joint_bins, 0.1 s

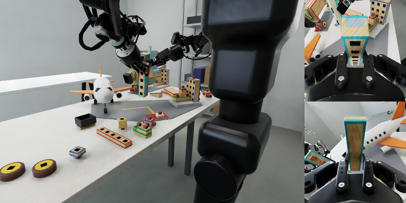R joints 76 -42 -21 95 -64 -19 15, 416 -55 232, 51 80 -33, 63 -60 -49, 31. L joints -92 39 34 -94 102 13 -16, 360 62 203, 22 -77 -60, -97 -15 -16, 32. Camera -131 587 296, 62 -73 -29, -77 -64 0

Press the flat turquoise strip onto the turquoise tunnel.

134 129 125 129 118 131 126 2 128 128 128 128 128 128 128 0
